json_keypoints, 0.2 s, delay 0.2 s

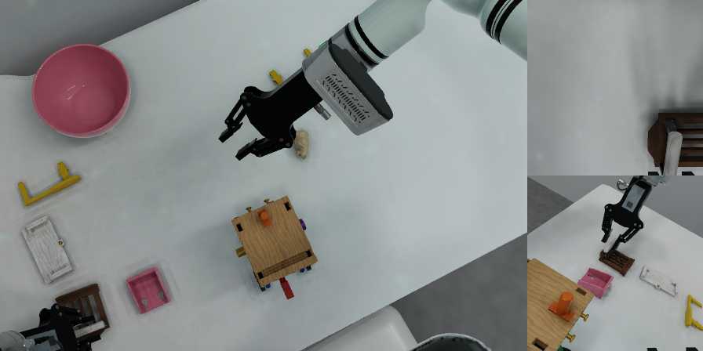R 392 -43 174, 0 80 -60, 86 30 40, 25. L 280 254 51, -1 -42 -91, 99 -12 5, 21. Camera 171 35 949, 21 -11 -97, -47 -88 0
{"right": {"points": [392.4, -139.5, 246.1, 372.5, -50.1, 165.4, 411.3, -36.5, 183.4]}, "left": {"points": [281.7, 304.5, 159.8, 300.5, 251.1, 52.0, 260.3, 256.1, 50.2]}}

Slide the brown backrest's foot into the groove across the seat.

{"right": {"points": [392.3, -139.6, 246.1, 372.8, -50.1, 165.5, 411.1, -36.7, 183.2]}, "left": {"points": [282.0, 298.6, 147.9, 301.4, 245.1, 40.2, 260.2, 250.3, 38.3]}}
